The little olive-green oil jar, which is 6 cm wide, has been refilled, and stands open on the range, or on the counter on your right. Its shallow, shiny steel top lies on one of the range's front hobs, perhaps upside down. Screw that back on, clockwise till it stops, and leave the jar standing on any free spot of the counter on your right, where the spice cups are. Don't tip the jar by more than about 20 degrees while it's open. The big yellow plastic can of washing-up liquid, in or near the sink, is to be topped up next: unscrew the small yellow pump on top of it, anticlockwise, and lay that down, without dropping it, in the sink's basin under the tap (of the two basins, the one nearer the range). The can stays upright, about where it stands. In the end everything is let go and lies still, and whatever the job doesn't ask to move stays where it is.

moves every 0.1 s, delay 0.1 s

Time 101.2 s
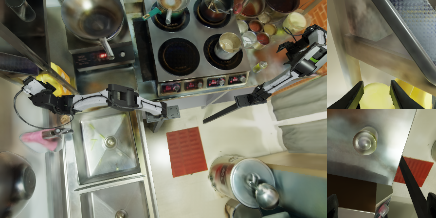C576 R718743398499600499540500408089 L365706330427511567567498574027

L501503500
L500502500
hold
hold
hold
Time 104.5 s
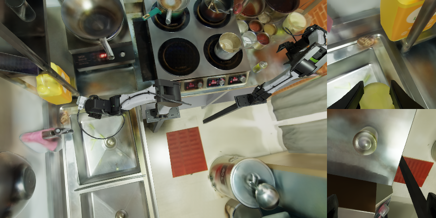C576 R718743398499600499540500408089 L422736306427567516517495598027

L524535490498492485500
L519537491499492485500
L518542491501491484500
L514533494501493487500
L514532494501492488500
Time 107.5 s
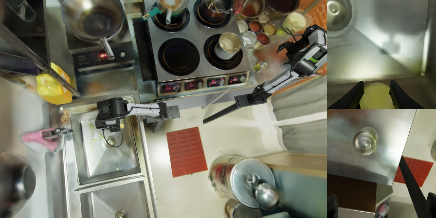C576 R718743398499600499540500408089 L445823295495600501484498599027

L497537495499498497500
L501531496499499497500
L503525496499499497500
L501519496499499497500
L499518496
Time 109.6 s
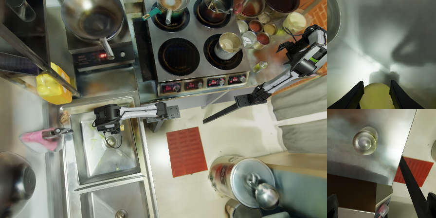C576 R718743398499600499540500408089 L444845293498600501483499598027

L504501500
hold
hold
hold
hold
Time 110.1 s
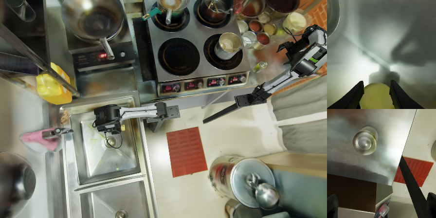C576 R718743398499600499540500408089 L445845293500600501482499598027

L499502500
L499505500
L500505500
L500507500
L499507500
L498506500
L498506500
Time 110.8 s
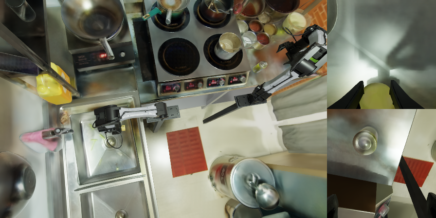C576 R718743398499600499540500408089 L445848293501600501482499598027

L497507500
L496505500
L496506500
L496506500
L496505500
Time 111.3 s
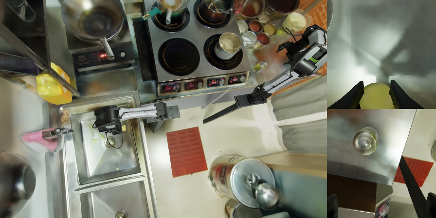C576 R718743398499600499540500408089 L446850293502600501482499598027

L496507500
L500500500500500500500
hold
hold
hold
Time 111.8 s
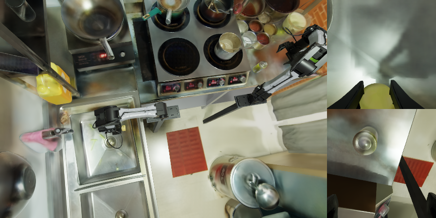C576 R718743398499600499540500408089 L445851293502600501482499598027

L501499500500500500540
L501499501500500500540
L500499501500500500540
L499499500500500500525
L498499500500500501516
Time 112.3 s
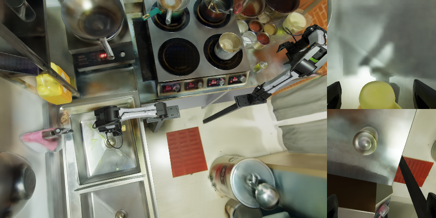C576 R718743398499600499540500408089 L446851293503600501482499598079

L498499500500500501505
L498499500
L497499500
L497499500
L497484500
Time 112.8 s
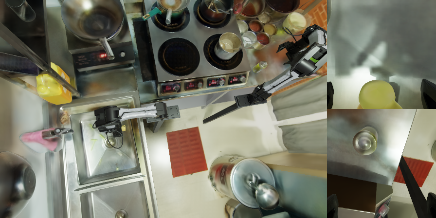C576 R718743398499600499540500408089 L446851293503600501482499598090

L498469500
L495446499
L486429497
L484420497500500503500
L489420498
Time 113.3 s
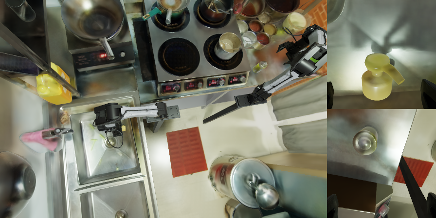C576 R718743398499600499540500408089 L446832293501600501482499598090

L499423500
L507425502501500496500
L510427502501500496500
L510429502501500496500
L510440502501500495500
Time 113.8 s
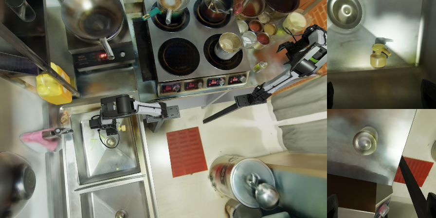C576 R718743398499600499540500408089 L443805292498600500482499598090

L512451503501500494500
L512472503501500494500
L508484502501500496500
L503491501
L499492500
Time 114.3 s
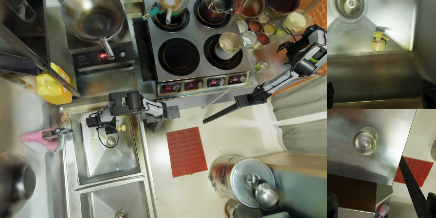C576 R718743398499600499540500408089 L446792293502600501482499598090

L497492500
L496492500
L495492499
L495494499
L496496499
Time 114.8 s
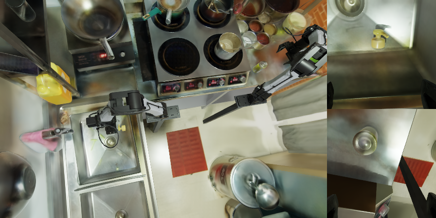C576 R718743398499600499540500408089 L446790293503600501482499598090

hold
hold
hold
hold
hold
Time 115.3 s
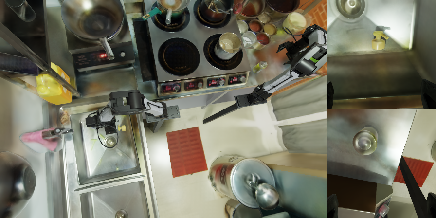C576 R718743398499600499540500408089 L445790293502600501482499598090

hold
hold
hold
hold
hold
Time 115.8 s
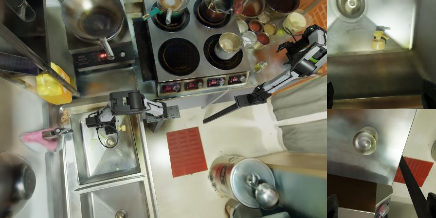C576 R718743398499600499540500408089 L445790293502600501482499598090

hold
hold
hold
hold
hold
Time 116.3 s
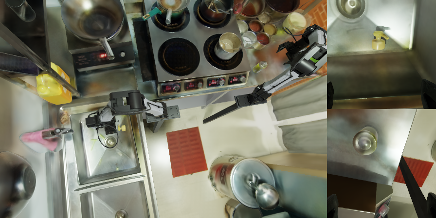C576 R718743398499600499540500408089 L445790293502600501482499598090

done
